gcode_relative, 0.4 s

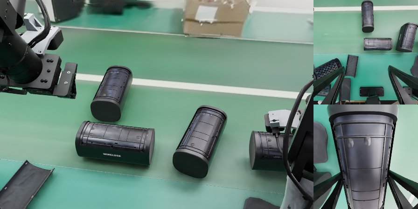R 395 -331 94, 8 9 -99, 100 0 8, 96. L 273 225 307, 48 1 -88, 1 -100 -1, 98. Camera -138 -52 647, 76 11 -64, 14 -99 0

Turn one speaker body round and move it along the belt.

T1 G91 G1 X0.2 Y-0.2 Z0.1 A-0.1 B0.0 C-0.2 S59.0
